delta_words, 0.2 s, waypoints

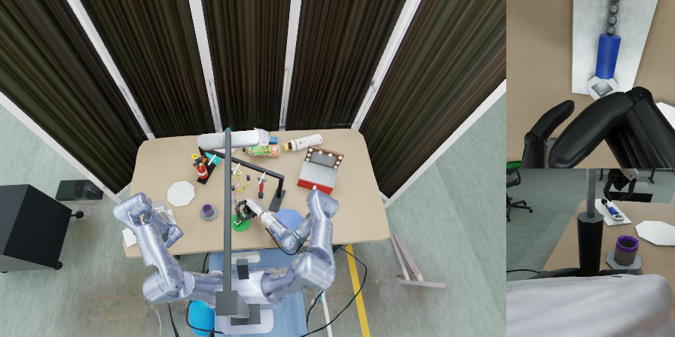R -85 1212 431, -90 39 -21, -23 -1 97, 19, tips -9 95 125, -24 106 148, -27 73 96, -43 81 86, -57 79 69. L -441 1251 433, 21 98 4, -53 8 85, 33, tips 20 85 124, 44 111 144, 37 72 85, 53 78 76, 67 77 62. Camera 1331, -1 88 48, 100 1 0

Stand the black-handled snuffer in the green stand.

R down 5 near 1 tipaway 0 close 19t500500500r500500500 L left 13 down 7 tipaway 1 cw 2 tipleft 2 open 7t500500499i500499500
